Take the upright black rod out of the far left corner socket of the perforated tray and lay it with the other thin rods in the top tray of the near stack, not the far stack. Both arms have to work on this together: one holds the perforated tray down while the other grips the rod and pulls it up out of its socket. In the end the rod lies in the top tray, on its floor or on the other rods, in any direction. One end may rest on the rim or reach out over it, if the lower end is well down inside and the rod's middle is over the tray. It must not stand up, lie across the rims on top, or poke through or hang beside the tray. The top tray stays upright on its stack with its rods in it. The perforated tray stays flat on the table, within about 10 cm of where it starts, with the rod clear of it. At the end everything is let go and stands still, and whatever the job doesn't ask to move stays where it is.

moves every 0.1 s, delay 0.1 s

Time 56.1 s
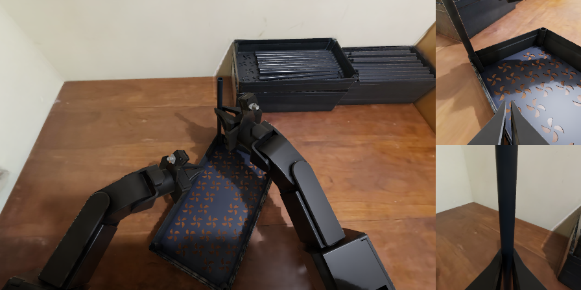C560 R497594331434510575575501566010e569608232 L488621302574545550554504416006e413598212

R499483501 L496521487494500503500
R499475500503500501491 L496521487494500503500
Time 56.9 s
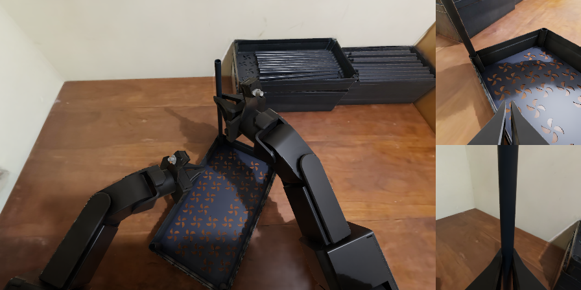C560 R497582331434507575575497567010e569608236 L489621301574545550554504416006e414598212

R497482498504499502491 L494522488494500503500
R498496496 L494522488494499503500
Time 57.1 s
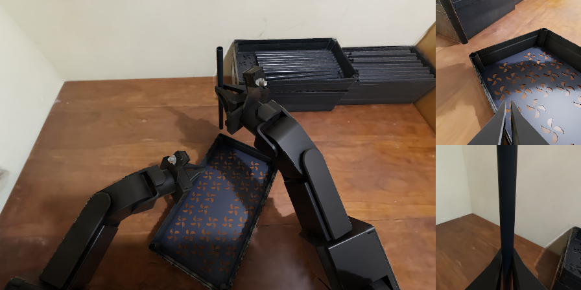C560 R498577333434504575575496566010e569608238 L489621301574545550554504416006e414598212

R498498496 L494521488494499503500
R498498496 L494522487493500503500
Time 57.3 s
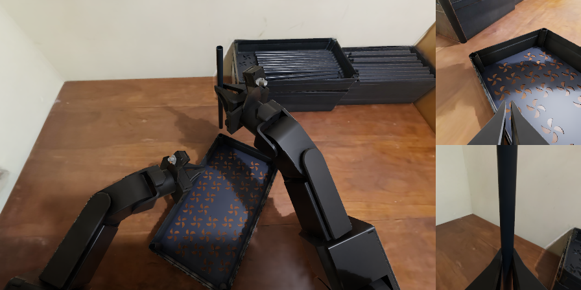C560 R497577332434503575575496566010e569608238 L489621301574545550554504416006e414598212

R499498496 L494522487493500503500
R499497497 L494521488494499503500
R500498498 L494521488494500503500
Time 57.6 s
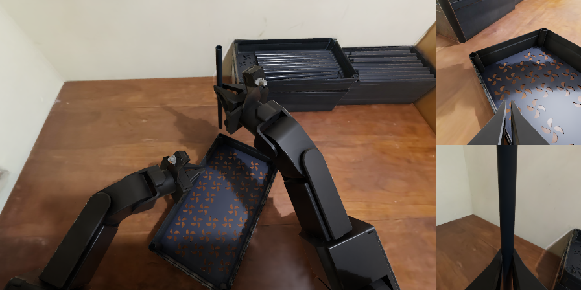C560 R497576332434503575575496566010e569608238 L489621301574545550554504416006e414598212

L494522487494500503500
L494521488494499503500
